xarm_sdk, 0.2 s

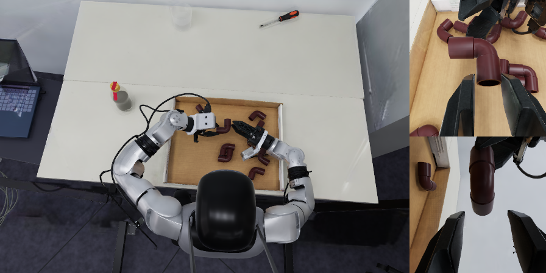R 318 -45 119, 45 89 3, -9 1 100, 38. L 297 18 117, 8 -80 -59, -100 -3 -9, 22. Camera -24 53 1003, 32 0 -95, 5 -100 2
right.set_servo_cartesian([318.1, -45.3, 119.5, 88.3, 5.2, 153.0])
right.set_gripper_position(392)
left.set_servo_cartesian([296.7, 17.9, 117.2, -171.3, -53.2, -95.3])
left.set_gripper_position(229)

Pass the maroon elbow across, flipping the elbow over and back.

right.set_servo_cartesian([327.7, -29.1, 117.4, 88.1, 5.0, 152.8])
right.set_gripper_position(394)
left.set_servo_cartesian([296.7, 18.1, 117.4, -171.2, -53.3, -95.2])
left.set_gripper_position(98)
